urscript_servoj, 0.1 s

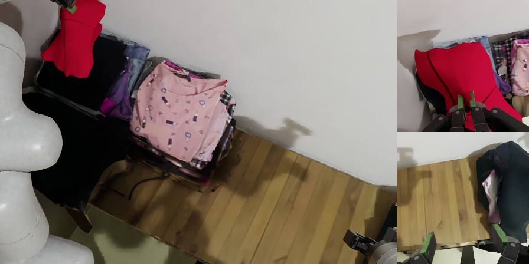R joints -2 -64 -9 -161 -3 127 -4, 351 -359 396, 50 3 -87, -2 -100 -4, 88. L joints 12 8 22 -85 -18 106 41, 592 608 473, 33 -8 -94, -6 -100 6, 10. Camera -52 -134 1305, 46 24 -86, 46 -89 0
servoj([-0.0436, -1.1089, -0.1501, -2.8023, -0.0440, 2.2142, -0.0757]) # right
rq_move(0) # right
servoj([0.2099, 0.1442, 0.3845, -1.4776, -0.3144, 1.8519, 0.7072]) # left
rq_move(225) # left

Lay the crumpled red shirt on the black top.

servoj([0.2417, 0.1876, 0.3955, -1.4625, -0.3503, 1.8716, 0.7607]) # left
rq_move(255) # left
